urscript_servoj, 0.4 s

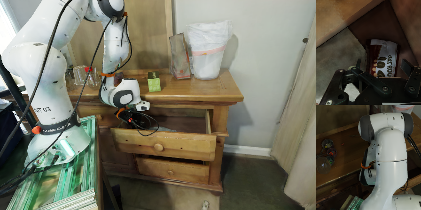R joints 36 47 -1 -147 7 192 5, 291 179 -225, -3 -5 -100, -41 91 -4, 87. Camera 204 -574 353, 26 85 -47, 94 -34 -10
servoj([0.6232, 0.8227, -0.0205, -2.5731, 0.1192, 3.3452, 0.0832])
rq_move(1)

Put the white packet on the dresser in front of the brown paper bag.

servoj([0.6137, 0.8654, -0.0067, -2.5443, 0.1228, 3.3549, 0.0863])
